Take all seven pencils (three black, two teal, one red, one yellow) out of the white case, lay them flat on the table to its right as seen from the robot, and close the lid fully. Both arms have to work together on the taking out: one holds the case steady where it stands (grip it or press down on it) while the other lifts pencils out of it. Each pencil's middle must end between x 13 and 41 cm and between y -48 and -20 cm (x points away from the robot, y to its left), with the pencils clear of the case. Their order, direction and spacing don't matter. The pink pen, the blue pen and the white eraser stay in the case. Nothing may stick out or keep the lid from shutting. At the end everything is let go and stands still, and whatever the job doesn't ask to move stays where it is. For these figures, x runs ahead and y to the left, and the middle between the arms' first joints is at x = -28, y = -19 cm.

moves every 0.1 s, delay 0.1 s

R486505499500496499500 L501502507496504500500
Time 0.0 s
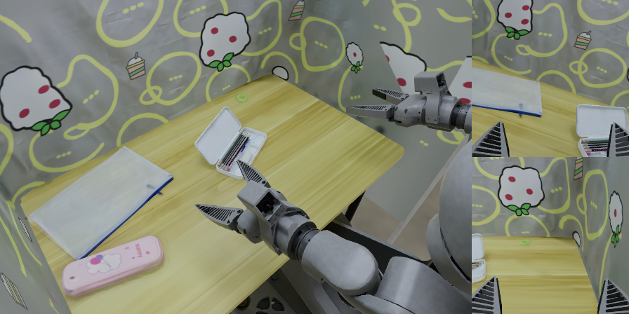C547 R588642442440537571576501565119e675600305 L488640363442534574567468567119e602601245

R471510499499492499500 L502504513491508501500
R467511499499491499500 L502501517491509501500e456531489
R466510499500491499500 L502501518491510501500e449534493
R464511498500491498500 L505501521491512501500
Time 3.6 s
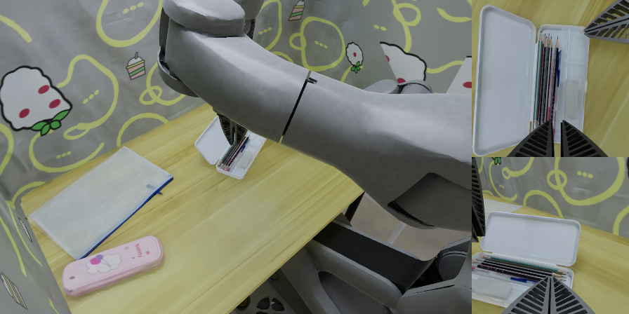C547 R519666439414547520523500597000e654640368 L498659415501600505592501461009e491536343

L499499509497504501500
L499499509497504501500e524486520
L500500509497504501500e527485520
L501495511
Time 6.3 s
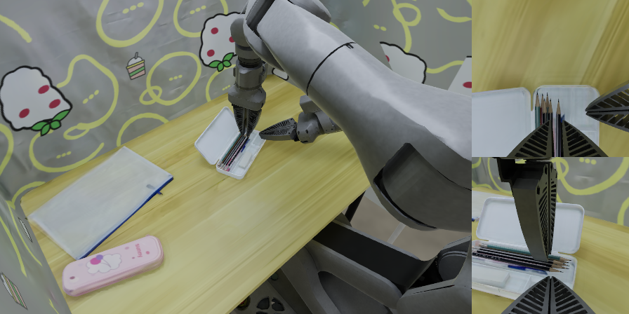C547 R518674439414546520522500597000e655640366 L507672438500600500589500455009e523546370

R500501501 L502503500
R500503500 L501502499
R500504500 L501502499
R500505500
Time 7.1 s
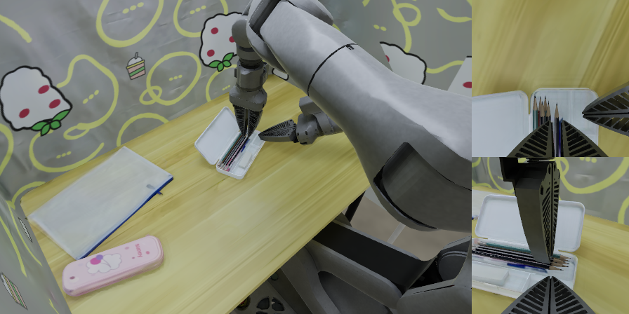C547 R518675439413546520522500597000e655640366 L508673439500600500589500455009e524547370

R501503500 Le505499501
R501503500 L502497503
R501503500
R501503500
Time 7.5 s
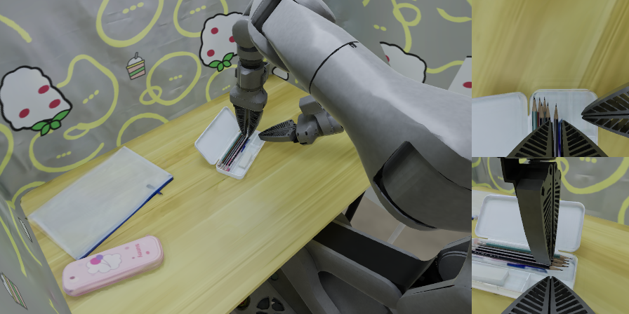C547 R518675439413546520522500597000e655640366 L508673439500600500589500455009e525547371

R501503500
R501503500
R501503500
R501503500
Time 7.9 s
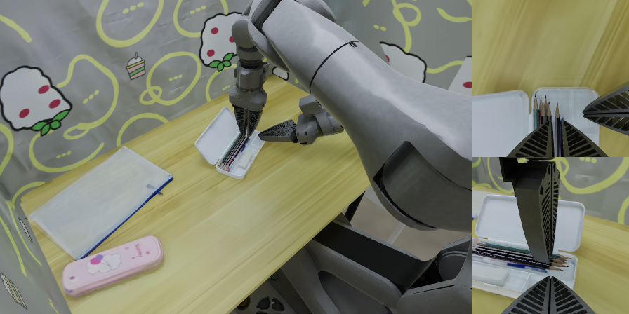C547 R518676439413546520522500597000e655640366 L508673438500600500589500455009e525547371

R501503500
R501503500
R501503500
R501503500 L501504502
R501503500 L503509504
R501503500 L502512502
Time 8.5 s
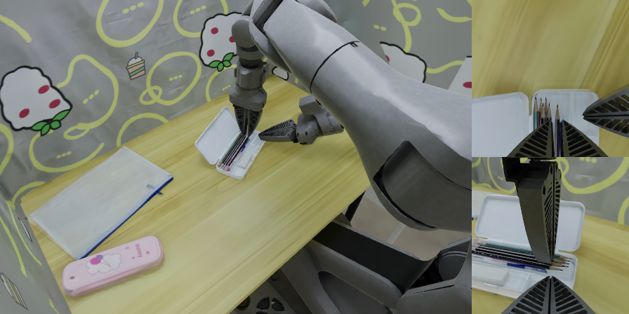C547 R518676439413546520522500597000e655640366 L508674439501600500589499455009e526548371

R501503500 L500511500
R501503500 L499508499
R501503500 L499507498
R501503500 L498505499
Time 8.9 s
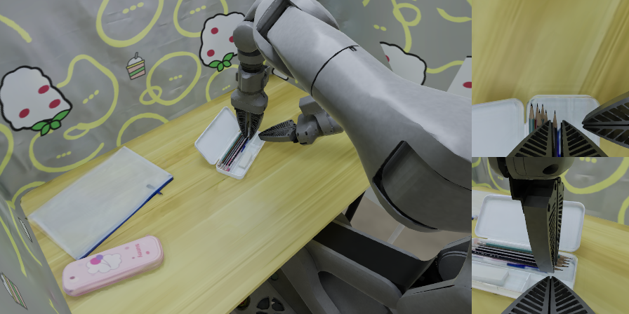C547 R518676439413546520522500597000e655640366 L509677440501600500589499455009e527551372

R501503500 L499504499
R501503500 L499502499
R501503500 L498502499
R501503500 L498502499500500501495
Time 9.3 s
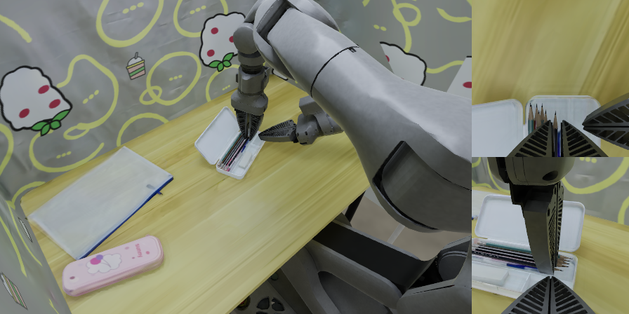C547 R518676439413546520522500597000e655640366 L509678440501600500589499455009e527551372

R501503500 L498502499500500501495
R501503500 L499501498499500500495
R501503500 L499501498
R501503500
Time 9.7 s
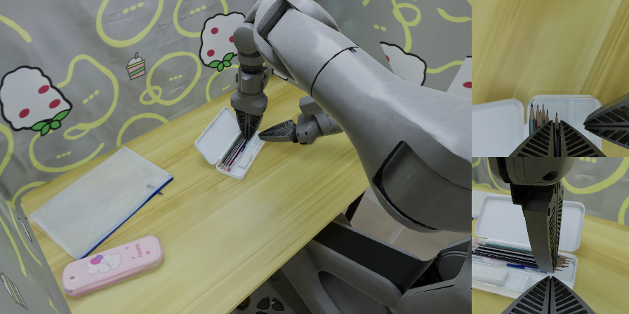C547 R518676439413546520522500597000e655640366 L509678440501600500589499455004e527551372

R501503500 L500496500500500500507
R501503500 L500490500
R501503500 L497480502
R501503500 L494474504
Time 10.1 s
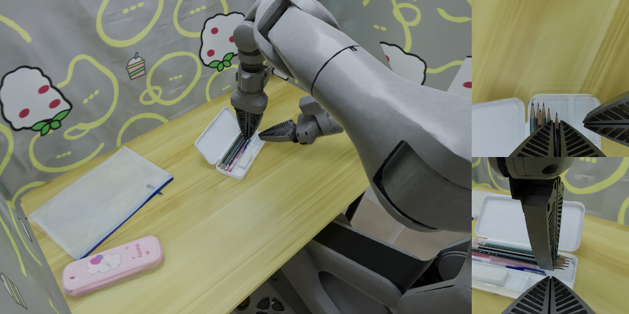C547 R518676439413546520522500597000e655640366 L509676440501600499589499455005e528550372

R501503500 L493482504
R501503500 L496491503
R501503500 L498497500
R501503500 L498498500
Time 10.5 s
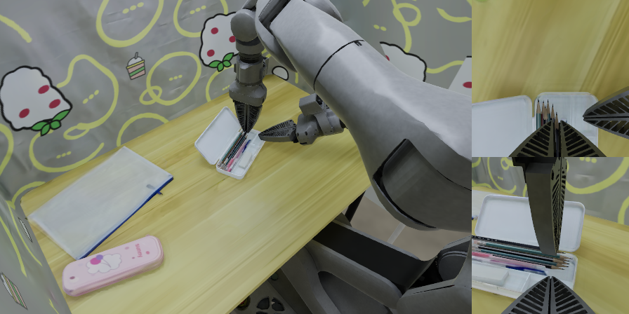C547 R518676439413546520522500597000e655640366 L508670441501600500589499455005e528548372

R501503500 L498499500
R501503500 L498499500
R501503500
R501503500
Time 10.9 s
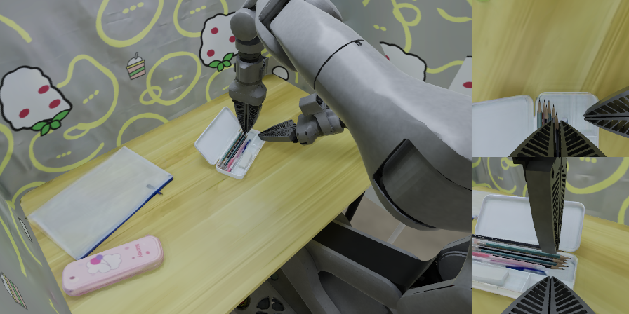C547 R518676439413546520522500597000e655640366 L508670441501600500589499455005e529547372

R501503500
R501503500
R501503500
R501503500
R501503500
R501503500 L508493509502508503500
R501503500 L516486519504515505500
R501503500 L522481526506519506500
R501503500 L521481527506520506500
R501503500 L522482526506520506500
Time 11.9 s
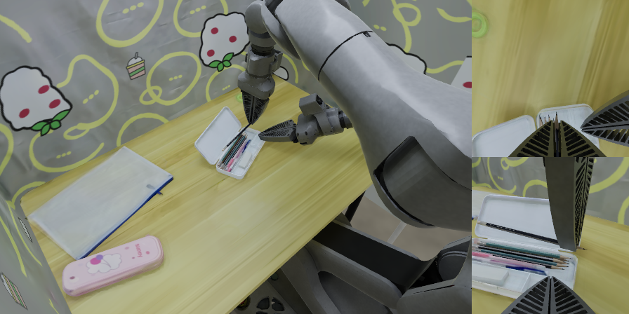C547 R518676439413546520522500597000e655640366 L513666447494600505579508439005e530542371

R501503500 L523483526506519506500e502487497
R501503500 L525486527506519506500e501491498
R501503500 L524490526506518505500
R501503500 L527495527507518504500
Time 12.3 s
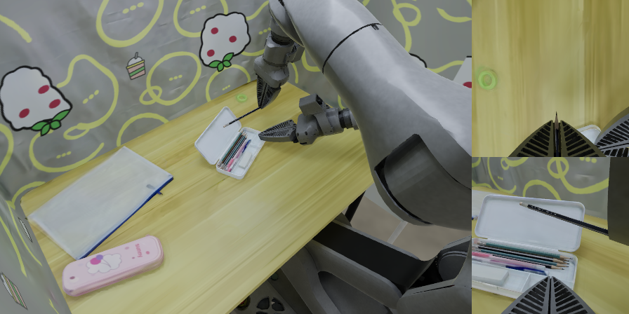C547 R518676439413546520522500597000e655640366 L521659458488598516559520422005e532537370

R501503500 L529495529507518504500
R501503500 L520497519504512502500
R501503500 L519502519504513502500e496506501
R501503500 L521505525506517503500e493510502
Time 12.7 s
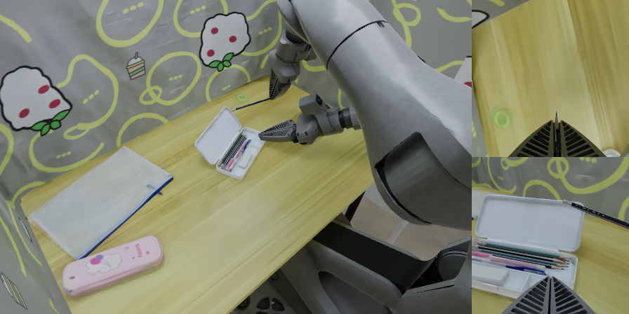C547 R518676439413546520522500597000e655640366 L529657468487596527541530413005e534537371

R501503500 L526517522505519501500
R501503500 L523520521504519500500
R501503500 L519524519503520500500
R501503500 L517526518502521499500
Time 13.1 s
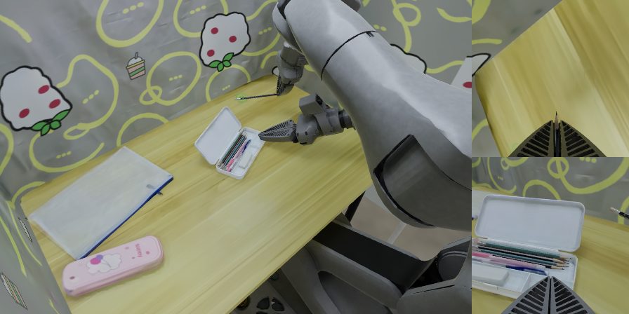C547 R518676439413546520522500597000e655640366 L537663477492593536516537408005e533543372

R501503500 L515532514501518499500
R501503500 L513534511501514499500e502539505
R501503500 L512526505500509499500e500531503
R501503500 L507520499499503498500
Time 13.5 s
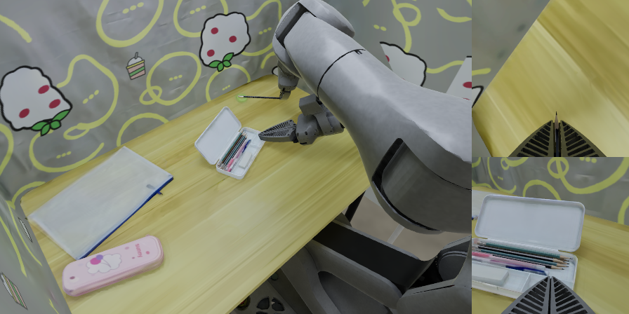C547 R518676439413546520522500597000e655640366 L541673484500592539495539408005e534554373

R501503500 L503514498
R501503500 L504509499
R501503500 L503505500
R501503500 L503502500500500499514
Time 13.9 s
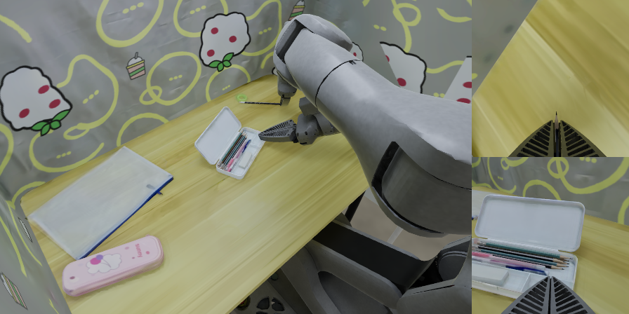C547 R518676439413546520522500597000e655640366 L541678483502592539494539408005e534558374

R501503500 L502501500500500500507
R501503500 L502501500
R501503500 Le496502499
R501503500
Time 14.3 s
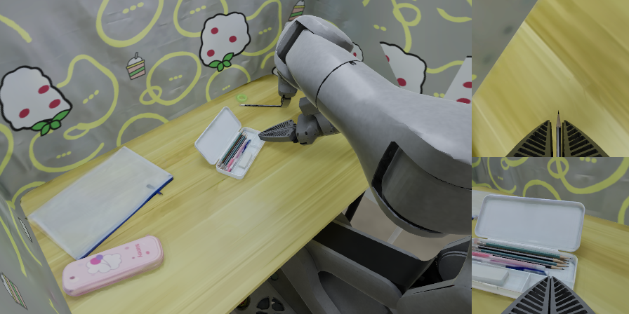C547 R518676439413546520522500597000e655640366 L542678483501592539494539408012e535559374

R501503500 L500502498
R501503500
R501503500 L502495500
R501503500 L502491500
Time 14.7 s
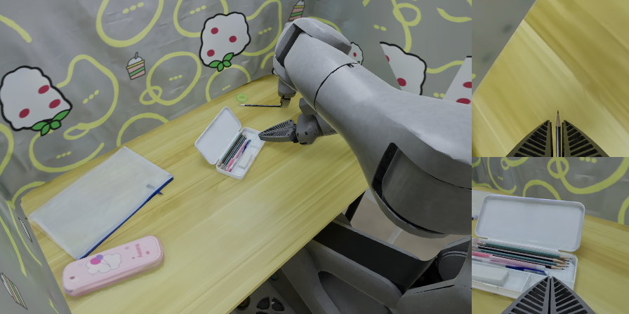C547 R518676439413546520522500597000e655640366 L542678483502592538494538408012e533558374

R501503500 L500477501
R501503500 L500466501
R501503500 L498474502
R501503500 L497489502e492496498
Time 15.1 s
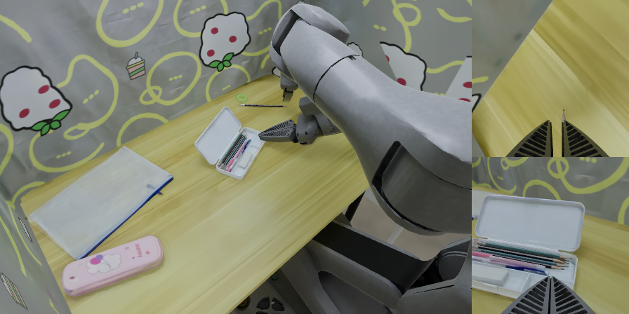C547 R518676439413546520522500597000e655640366 L542670483502592538494538408012e531554373

R501503500 L499497501e494502499
R501503500
R501503500
R501503500
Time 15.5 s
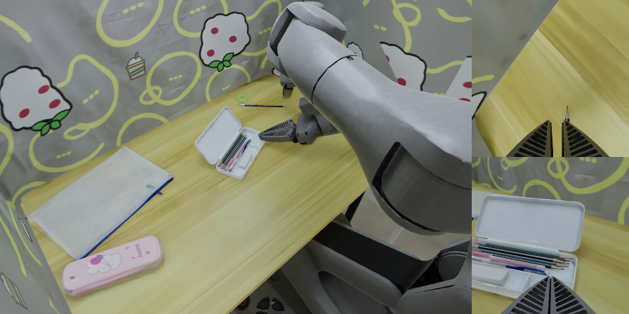C547 R518676439413546520522500597000e655640366 L542669483502592538494538408012e530553373

R501503500
R501503500
R501503500
R501503500
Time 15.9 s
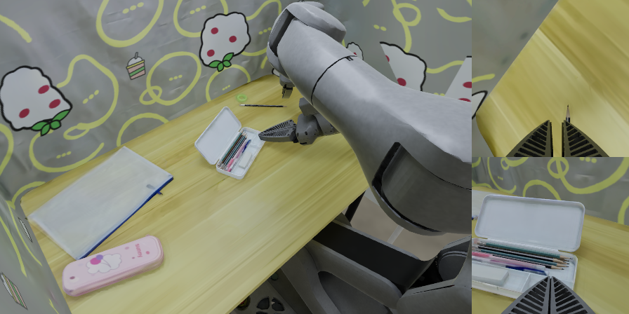C547 R518676439413546520522500597000e655640366 L542669483502592539494539408012e529553373

R501503500
R501503500
R501503500
R501503500 L492500490498493498500
R501503500 L484500481496485496500
R501503500 L479499477495481495500
R501503500 L479499477494481496500
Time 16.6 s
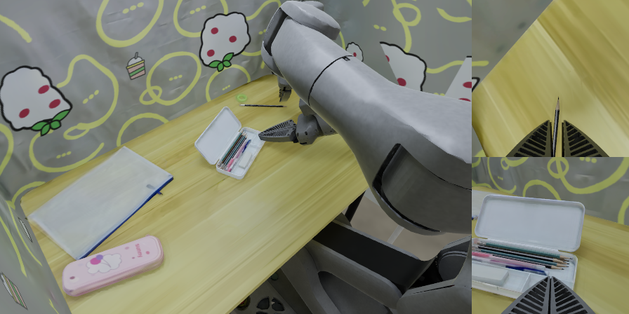C547 R518676439413546520522500597000e655640366 L538669478500594535508535407012e526552372

R501503500 L479499476494481496495
R501503500 L480498476495481496495e485498494
R501503500 L479499476495481496495e484500494
R501503500 L478503474494481496500
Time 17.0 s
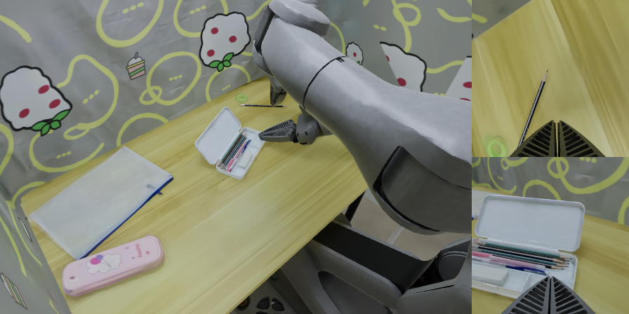C547 R518676439413546520522500597000e655640366 L530668469497596528534527410001e522550370

R501503500 L481503474494481495500
R501503500 L482502475494481495500
R501503500 L481503476494481496500
R501503500 L481503476494481496500
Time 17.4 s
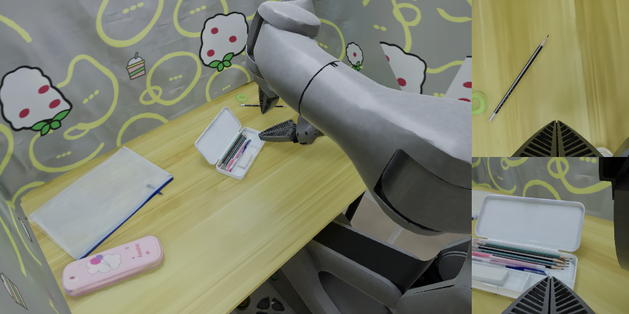C547 R518676439413546520522500597000e655640366 L521669459496598518560517422000e517550368

R501503500 L482504476495481495500
R501503500 L481504476495480495500
R501503500 L479505475494480496500
R501503500 L480506475494481496500
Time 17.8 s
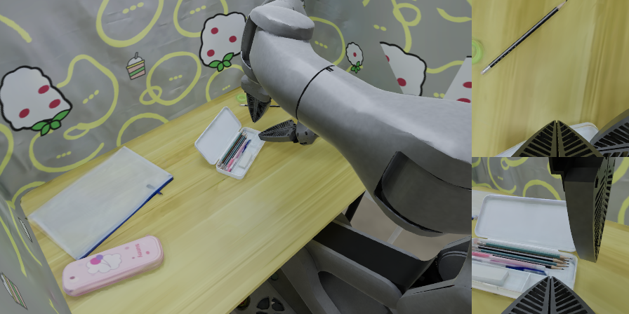C547 R518676439413546520522500597000e655640366 L514670450498599511577509437000e515551368

R501503500 L484509478495484496500
R501503500 L485511480496486496500
R501503500 L492515488498492497500
R501503500 L498518495499497499500
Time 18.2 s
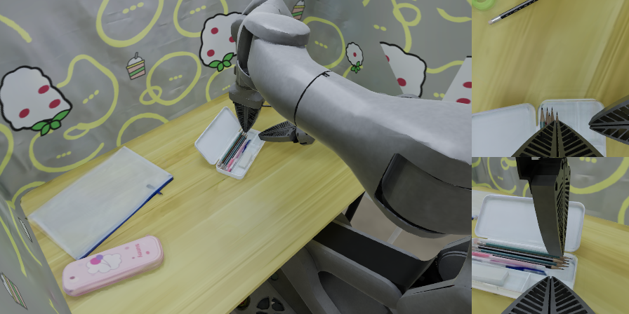C547 R518676439413546520522500597000e655640366 L507673442500600504588502453000e514554367

R501503500 L503515499
R501503500 L503511501
R501503500 L501506501
R501503500 L500504501
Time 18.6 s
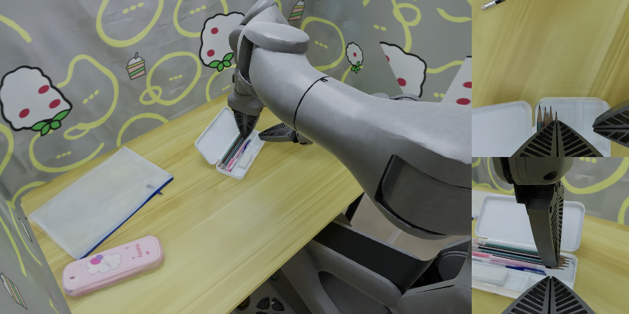C547 R518676439413546520522500597000e655640366 L507678441501600503589500455000e515557368

R501503500 L500503501e504495502
R501503500 L500503501e505495502
R501503500 L500500500
R501503500 L500500500
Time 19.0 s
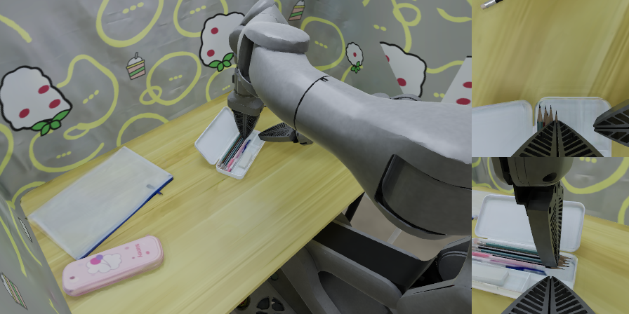C547 R518676439413546520522500597000e655640366 L507678441501600503589501455000e515556368

R501503500 L499502499
R501503500
R501503500
R501503500
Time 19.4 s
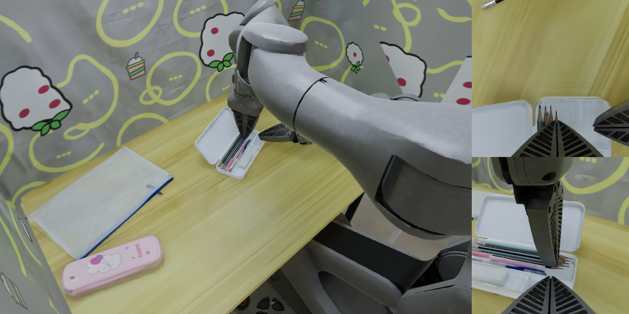C547 R518676439413546520522500597000e655640366 L507678441501600503589500455000e514557367

R501503500 L500499501
R501503500 L501497502
R501503500 L501498502
R501503500 L500498502
R501503500
R501503500 L499499502
R501503500 L499499502
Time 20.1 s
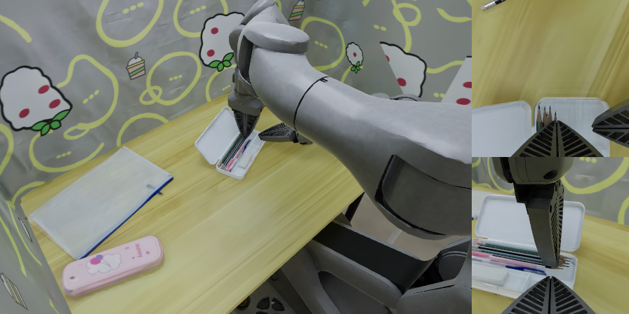C547 R518676439413546520522500597000e655640366 L507678441501600503589500455000e515557368

R501503500 L499499502
R501503500 L500499501
R501503500
R501503500
R501503500
R501503500
R501503500
R501503500
R501503500 L500501500
R501503500 L500502500
R501503500 L500503500
R501503500 L500504500
R501503500 L500505500
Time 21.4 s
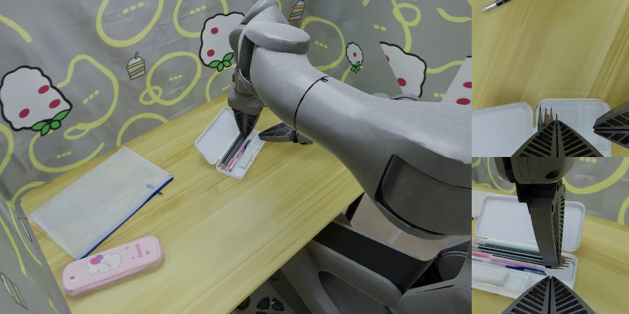C547 R518676439413546520522500597000e655640365 L507678442501600504589501455000e515557368

R501503500 L499505500
R501503500 L501504499
R501503500 L503503497
R501503500 L504502496e500494500
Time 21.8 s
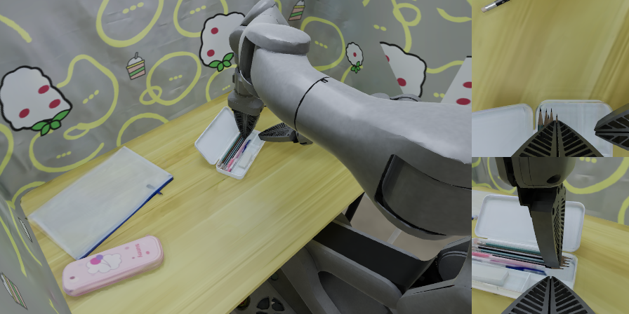C547 R518676439413546520522500597000e655640365 L507679442501600504589501455000e515557368

R501503500 L506502495e501493500
R501503500 L507501495
R501502500 L508502495
R501503500 L508501495
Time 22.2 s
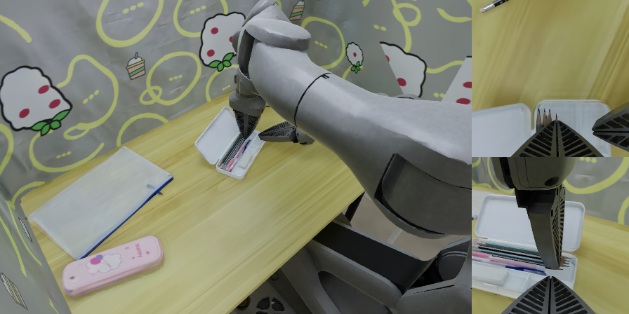C547 R518676439413546520522500597000e655640365 L508679442500600504589502454000e515555368

R501503500 L506500496
R501502500 L504500497
R501503500 L503499497e504492501
R501503500 L503496498e505490502
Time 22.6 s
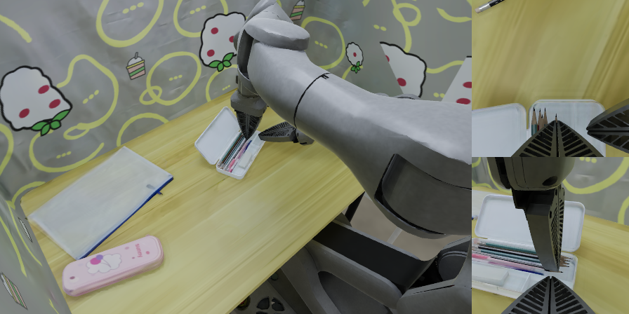C547 R518676439413546520522500597000e655640365 L509679441500600504589502454000e515555367

R501503500 L502491501
R501502500 L499487501500500499510
R501502500 L497485498500499499510
R501502500 L497490498500499499509
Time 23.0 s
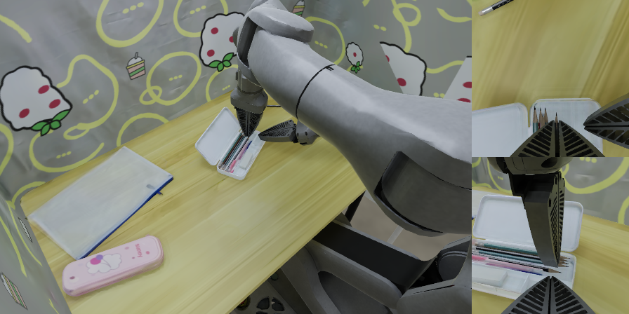C547 R518676439413546520522500597000e655640365 L509675441501600504589501454005e516551368

R501502500 L500496498
R501502500 L502500499
R501502500 L502501499
R501502500
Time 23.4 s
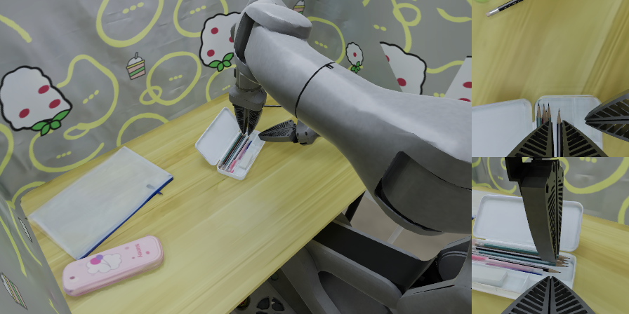C547 R518676439413546520522500597000e655640365 L508673441501600504589501455009e515550367

R501502500
R501502500
R501502500
R501502500
R501502500
R501502500
R501502500
R501502500
R501503500500500499507 L501508501
R501503500 L503516501500498500500
R501503500 L502515501
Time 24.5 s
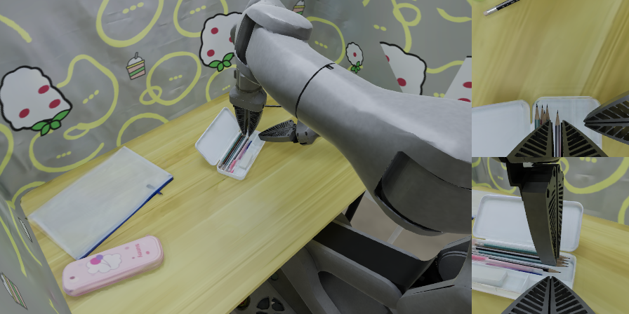C547 R518676439413546520522500597000e655640366 L509675441502600504590500456009e515551367

R501503500 L502511499
R501503500 L500506500
R501503500 L499504500
R501503500 L499504500
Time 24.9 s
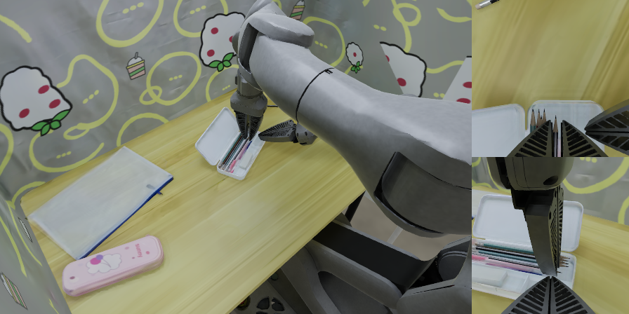C547 R518676439413546520522500597000e655640366 L509679441502600504590500457009e516554368

R501503500 L499504500e506497503
R502503500 L500504500e507496503
R500500500 L500500500
hold
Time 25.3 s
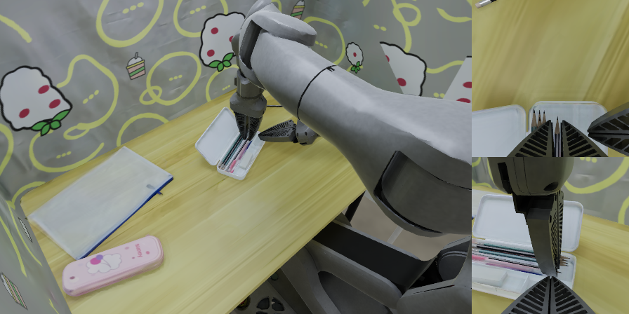C547 R518676439414546520522500597000e655640366 L509680441502600504590500457009e517554369

L496497498
L496497498
L497498498
L497499499
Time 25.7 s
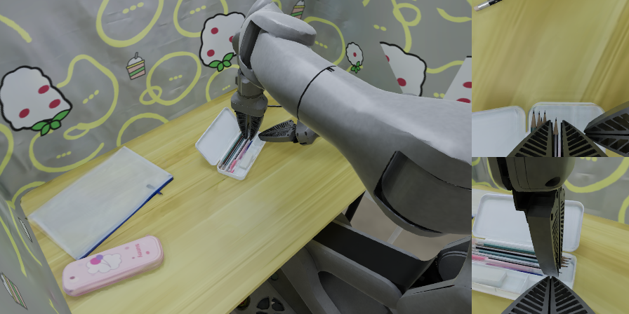C547 R518676439414547520522500597000e654640366 L510679441502600504590500457009e517553369

L497499499
L497499499500500501495
R500501500 L496500498500500501495
L497500499500501501495
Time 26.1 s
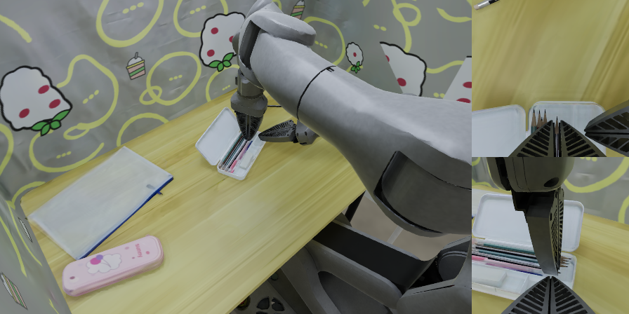C547 R518676439414547520522500597000e654640366 L509679441502600504590500457004e517553368

R500502500 L498500499
L498500500
L498500501500500501507e505497502
L498494501e505493501
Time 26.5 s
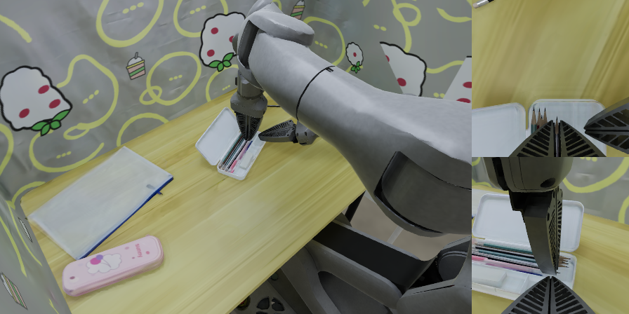C547 R518676439414546520522500597000e654640366 L509679440502600504590500456004e517553368

L498487501
L498484502
L498486502
L499489501
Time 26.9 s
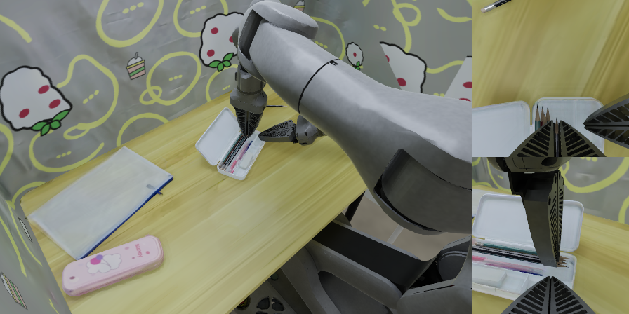C547 R518676439414546520522500597000e654640366 L509675441501600504590501456004e518550368

L499491501
L499492501e506492501
L499493501e507492502
L500491506
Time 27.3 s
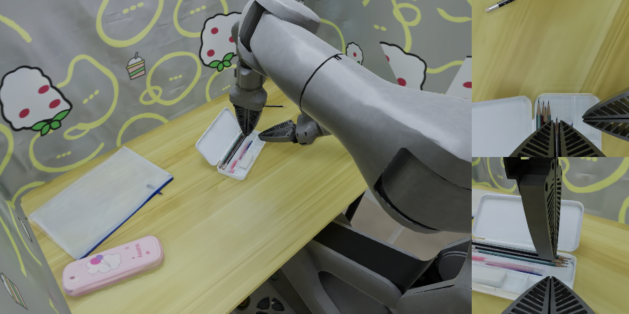C547 R518676439414546520522500597000e654640366 L508673440501600503590500456004e518548368

L500492505
L500493503
L500496502
L500498501
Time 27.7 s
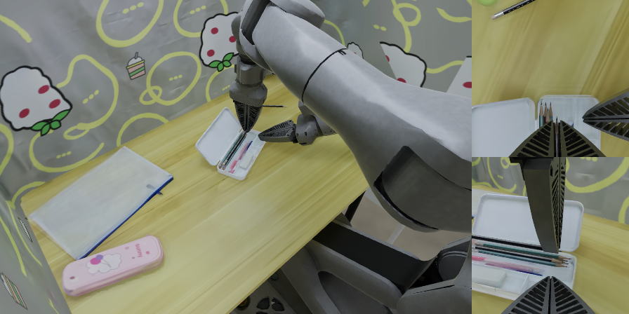C547 R518676439414546520522500597000e654640366 L508670441501600503590501456004e520546369

hold
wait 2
L510493511502507502500
L519486520504515504500
L515489517503513504500
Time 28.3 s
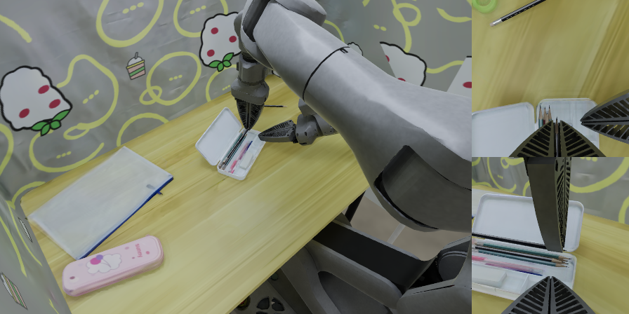C547 R518676439414546520522500597000e654640366 L512667445499600506586504448004e521544369

L515488517503512504500
L518486521504516505500
L515489516503512504500
L515490517503513504500
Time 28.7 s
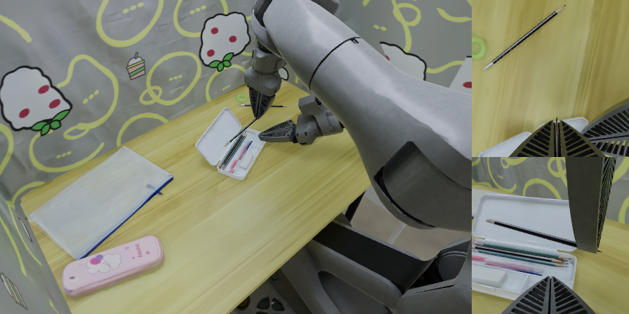C547 R518676439414546520522500597000e654640366 L518664450496599510577509436004e524541369

L518489522505517505500
L525489526506520505500
L523490525506520505500
L522493525505520504500
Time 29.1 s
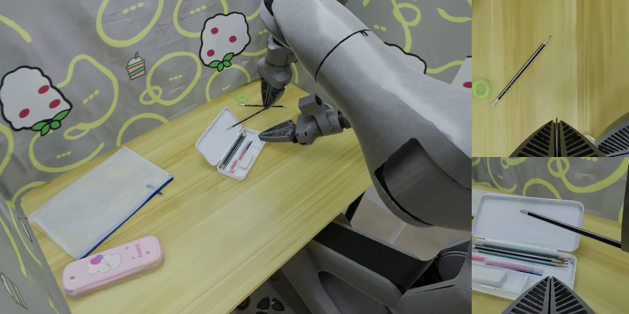C547 R518676439414546520522500597000e654640366 L525660458493598518560518422003e528538369

L522495524505520503500
L522498524506520503500e498505501
L522500523505520503500e496507501
L521507519504520502500
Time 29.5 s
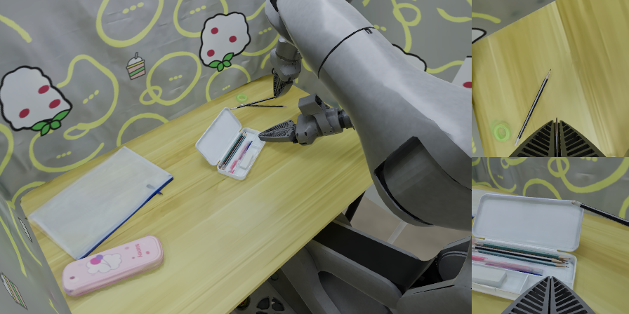C547 R518676439414546520522500597000e654640366 L534657468495596527535527410003e529538370

L520510520504520501500
L516520518503520501500
L512529516502520501500
L509536510500516500500
